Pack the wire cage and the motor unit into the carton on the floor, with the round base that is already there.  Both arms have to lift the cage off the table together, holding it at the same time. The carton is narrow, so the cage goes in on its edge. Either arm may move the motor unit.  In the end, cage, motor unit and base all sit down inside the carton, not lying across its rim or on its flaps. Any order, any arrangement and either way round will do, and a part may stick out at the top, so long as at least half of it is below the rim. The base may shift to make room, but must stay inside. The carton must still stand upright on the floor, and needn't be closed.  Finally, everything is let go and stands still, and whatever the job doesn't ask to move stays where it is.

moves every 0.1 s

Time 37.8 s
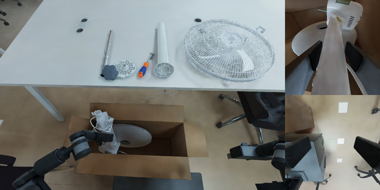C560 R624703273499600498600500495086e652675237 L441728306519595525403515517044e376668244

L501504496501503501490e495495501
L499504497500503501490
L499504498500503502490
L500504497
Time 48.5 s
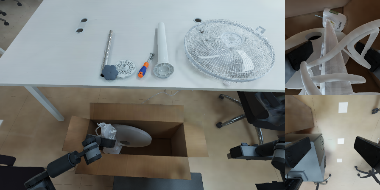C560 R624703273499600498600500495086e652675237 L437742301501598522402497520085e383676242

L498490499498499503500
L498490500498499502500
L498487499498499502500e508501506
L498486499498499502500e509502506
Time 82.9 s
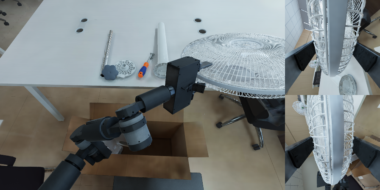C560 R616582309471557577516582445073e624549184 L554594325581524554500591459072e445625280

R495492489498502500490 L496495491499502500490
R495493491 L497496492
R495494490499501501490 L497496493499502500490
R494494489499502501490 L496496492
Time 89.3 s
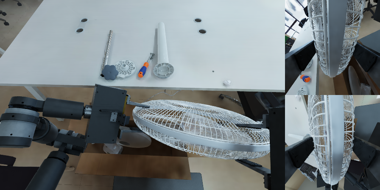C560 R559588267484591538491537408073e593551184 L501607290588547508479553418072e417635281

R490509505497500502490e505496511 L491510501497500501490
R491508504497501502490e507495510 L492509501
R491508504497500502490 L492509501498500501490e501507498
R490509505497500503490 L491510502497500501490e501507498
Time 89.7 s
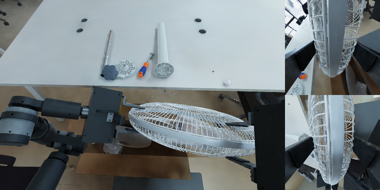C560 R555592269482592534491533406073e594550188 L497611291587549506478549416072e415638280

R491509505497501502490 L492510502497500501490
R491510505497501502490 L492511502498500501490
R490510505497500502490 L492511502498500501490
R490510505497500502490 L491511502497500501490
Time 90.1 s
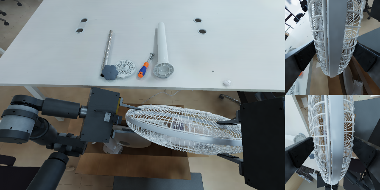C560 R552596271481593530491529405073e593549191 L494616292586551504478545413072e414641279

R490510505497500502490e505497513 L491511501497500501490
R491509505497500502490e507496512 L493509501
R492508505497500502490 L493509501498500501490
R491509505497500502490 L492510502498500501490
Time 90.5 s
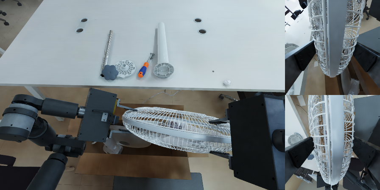C560 R549601273479594526491524403073e594548196 L491620292585552503478541411072e412644278

R490510505497500502490 L492511502498500501490
R491510504498500502490 L492511501498500501490
R491510504498500502490 L492511501498500501490
R490510505497500502490e504498513 L492511501498499501490
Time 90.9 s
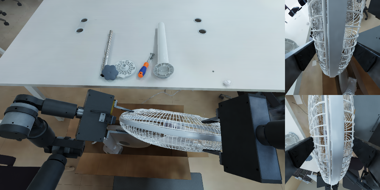C560 R546606275478595522492521403073e593549200 L487625293584554502479537410071e409647276

R490510505497500502490e505498515 L492511501498499501490
R492509504498500502490 L493509501498500501490
R492509504498501502490 L493509501498500501490
R491510505497500502490 L493510501
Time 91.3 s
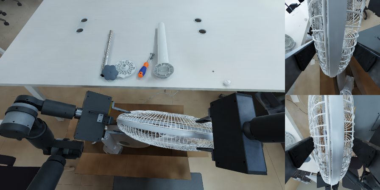C560 R544610277476595519493517402073e594548205 L484629294584555501479534408071e407649275

R491510505497500502490 L492511501498500500490
R491510504498500502490 L492511501498500501490
R491511504498500502490e504500513 L493511501498500501490
R491510505497500502490e505500515 L493511501498500501490
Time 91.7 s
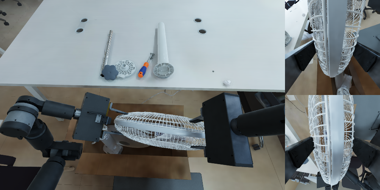C560 R541615279474595515494514401073e594549209 L481633294583556500480530407071e405652273

R491510505497500502490 L492511501498499501490
R492509504 L493510501
R492509503498500502490 L494510500498500500490
R492510504497500502490 L493511500
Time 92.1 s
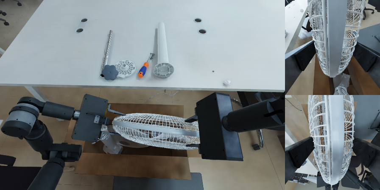C560 R538619281473595512495511401073e594549214 L478638295582557499481527406071e404655271

R492511504 L493511501498500501490
R491511504498500502490e504502514 L493511501498500501490
R492510504e505502516 L493511500498499501490
R492510504498500502490 L493511500
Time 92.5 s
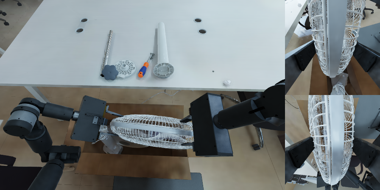C560 R536625282471595509496508400073e595550219 L475642295582558499481524405071e402657269

R491511505497500502490 L493511501498499501490
R492510504 L494510501
R493509503498500501490 L494509500499500501490
R492510504498500501490 L494510500498500501490
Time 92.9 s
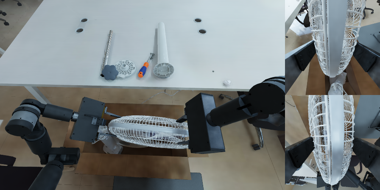C560 R533629284470595506497505400073e594552224 L472647296581559498482521404071e400660267

R492511504498500502490 L494512500
R492511503498500502490e504504515 L494512500499500500490
R492511504498500502490e504505516 L494511500499500501490
R493511504498500502490 L494511500499500501490
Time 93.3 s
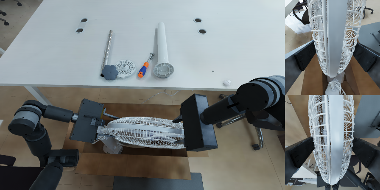C560 R531635286469595503499503400072e595554229 L469651296580560498483518403071e399662265

R492511504498500501490 L493511500499500501490
R493510503498501501490 L494510500
R494510502498501502490 L495510500499500500490
R493511503498501502490 L495511500
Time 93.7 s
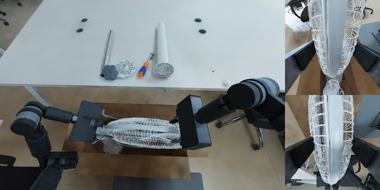C560 R529639287468595501500501400071e594556233 L467656296579561497484516402071e398664262

R493512504497501501490e502507516 L495512500499500501490
R494512503497500501490e503507516 L495512500
R494512503 L495511500499500500490
R493512503498501502490 L495512499
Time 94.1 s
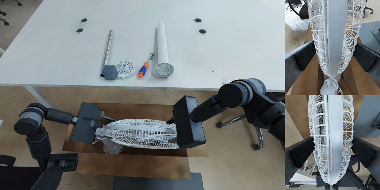C560 R527645288467594498501498400071e594559239 L465661297579561496486513402071e397667260

R493512503 L495512499499500501490
R494510503498501501490 L496510500
R495510503 L496510500
R495512503498501501490e503508513 L496511500500500500490
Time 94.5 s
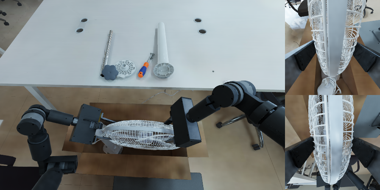C560 R525650289466594495502496400071e593562243 L463666296578562496487511401071e396669258

R494512503e504509515 L497512500500500500490
R495513503498500501490 L497512500500500501490
R495512503 L496512500499500501490
R495512503498501502490 L496512500
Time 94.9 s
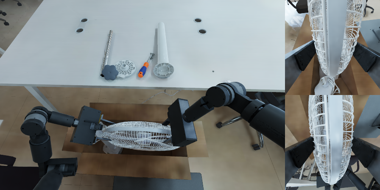C560 R524656290465593493503493400070e594565248 L461671296577563496488508401071e396671255

R495512503 L497512500
R495511503499500501490 L497510500500500500490
R496511503 L498510500
R496512503499500501490 L498512500500500500490
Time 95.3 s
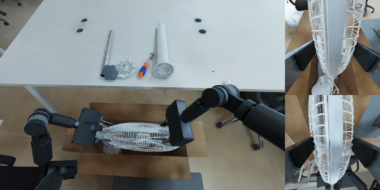C560 R523661291464593491504491400070e593569251 L460676297577563496489507401071e395674253

R496512503 L499513500
R497513503498500501490 L499514499499501500490
R497513503e503512513 L499513499
R497513503e503511512 L499513499499500500490
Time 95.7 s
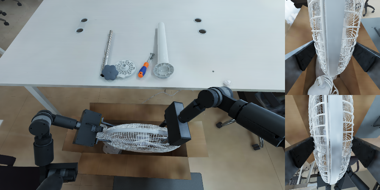C560 R522667292464593488504489401070e594573255 L459682297577564495489505401070e395676250

R497513503499499501490 L498513499
R497511502 L499511499
R497511502 L500512499
R498513502499500500490 L500513499500500500490
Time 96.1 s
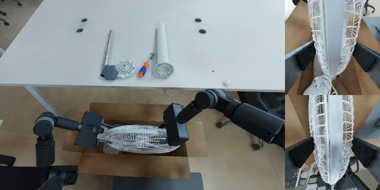C560 R522672292464592487505488401070e594576258 L458687296577564495490504401070e396678247

R498513503 L500514499
R498513502499500501490 L501514499500501499490
R498513502 L501514499500501499490
R498513503499500501490 L500513499
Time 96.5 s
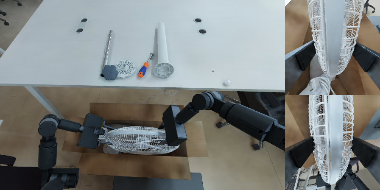C560 R521679293464592485506486401070e593580261 L458693296577563494491502400070e396680244

R498512503e502513510 L500513500500500500490
R498511502499500500490 L501512500
R499510502 L501510499
R498510501 L501510499
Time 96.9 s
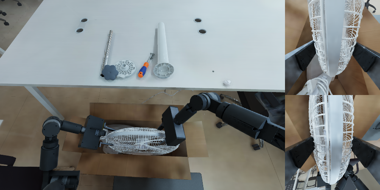C560 R521683293464592483507485401070e593584264 L458698296577564494492501400070e397682242

R498509501 L501509500500501499490
R499507502500500501490 L501508500
R499507502 L501507499
R498506502 L501506499
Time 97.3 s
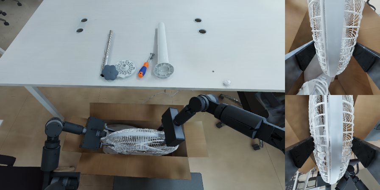C560 R521687293464592483507484401070e594587265 L458702296577563494492500400070e397683241

R498505502500500500490 L501506499
R499505502e503508506 L501505500e506503498
R499504501e505508506 L501504500e506503499
R498503502 L501504499
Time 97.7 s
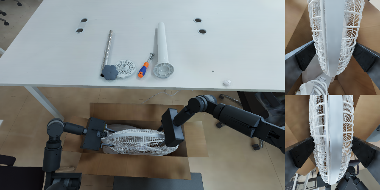C560 R522689293465592483507484402070e594589266 L458704295577563494492499400070e399684240

R498503502 L501504499
R498503502500500501490 L501503500501501500490
R498503502 L501502500
R498502501 L500502500
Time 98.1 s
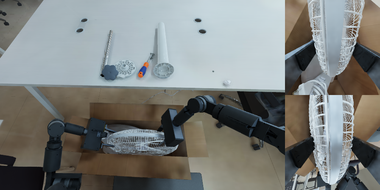C560 R521691294464592482507484402070e594590267 L458705295577563494492499400070e399684240

R499501501 L501502500
R499502502 L501502500
R498502502 L501502500
R498502501 L501502499
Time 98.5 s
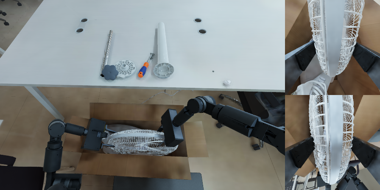C560 R522692294464592482507484402070e595591267 L458707295577563494493499400070e399684239

R499501501500500500490 L501502499
R499501502e503506504 L501502500
R498502501e504507504 L501502500501501499490
R498502501 L500502500
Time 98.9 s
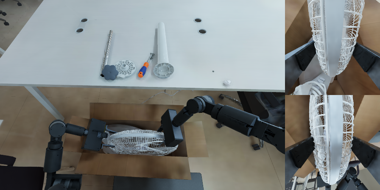C560 R522693294465592482508484402070e595592268 L458708295577563494493499400070e399685239

R499501502 L501502500
R499502501 L501502499
R498501501
R498500501
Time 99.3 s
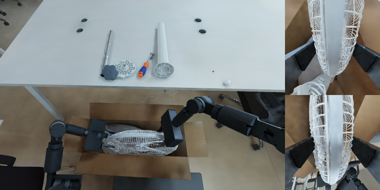C560 R522694294465592482508484402070e595593269 L458708295577563494493499400070e399685238

R498499501
R498499501
R498499502
R499500502
R499500501
R498499501
R498499501
R499499501
R499499501
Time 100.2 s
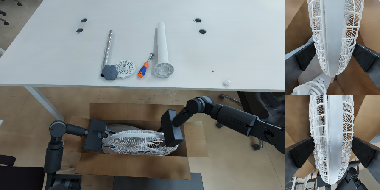C560 R522694294465592482508484402070e595593269 L458708295577563494493499400070e399685238

R498499501
R498499501
R498500501
R498499501 L501499500501501500516
R499499502 L501499500501501500516
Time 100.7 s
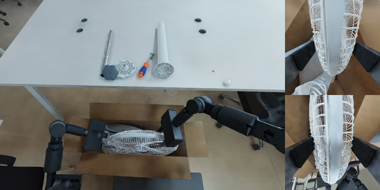C560 R522694294465592482508484402070e595593269 L458708295577563494492500400081e399685238

L501500500501500500510
hold
hold
hold
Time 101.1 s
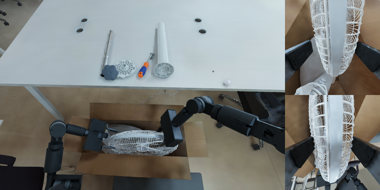C560 R521693294464592482509484402070e595593269 L459708295577563494492501400087e399685238

R500505500 L496495500
R500511500 L493490500
R500513500 L492489500
R500512500 L492489500
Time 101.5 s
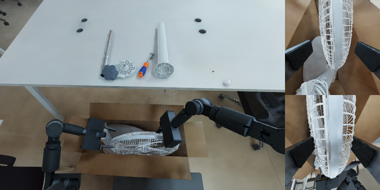C560 R520697293464591482509484402070e595596269 L457704296578562495492501400086e398684239

R501512500 L492488500
R501513500 L492488500
R501510500 L494492500
R500509500 L494493501
